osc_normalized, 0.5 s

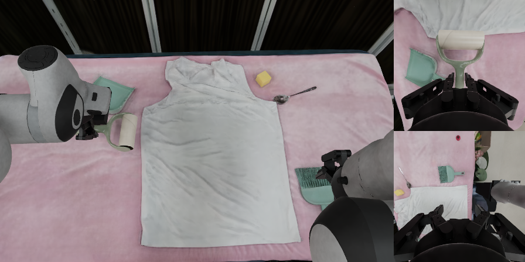R 326 -245 316, -2 -1 -100, -100 -2 2, 85. L 559 294 103, -1 3 -100, -100 1 1, 28. Camera 249 -8 846, 38 1 -93, 1 -100 0

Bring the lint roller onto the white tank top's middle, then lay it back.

[0.000, 0.000, 0.000, 0.000, 0.000, 0.000, -1.00, 0.000, 0.145, -0.245, -0.005, 0.003, 0.002, 0.99]
